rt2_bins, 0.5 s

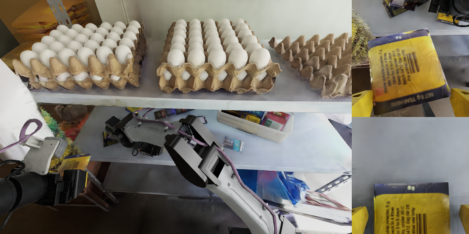R 398 88 14, 43 -25 -87, -49 -87 1, 90. L 196 271 219, 56 -11 -82, -21 -98 -1, 73. Camera -4 5 598, 68 -6 -73, -14 -99 -4

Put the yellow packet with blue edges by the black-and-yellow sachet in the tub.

0 128 128 127 128 129 129 49 128 128 128 128 129 128 164
